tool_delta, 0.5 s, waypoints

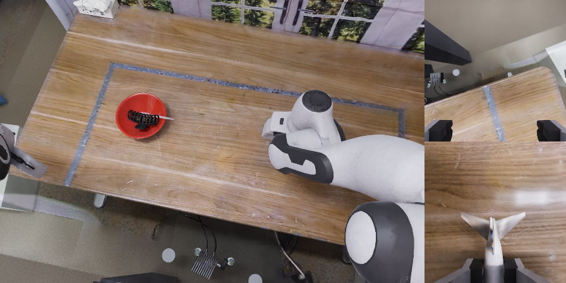R 253 973 358, 2 100 -2, -97 2 24, 16. L -487 801 254, 1 100 0, -86 1 51, 74. Camera 1022, 0 94 35, 100 0 0

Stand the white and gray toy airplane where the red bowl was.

R503498522497498495495 L501500500500500500500
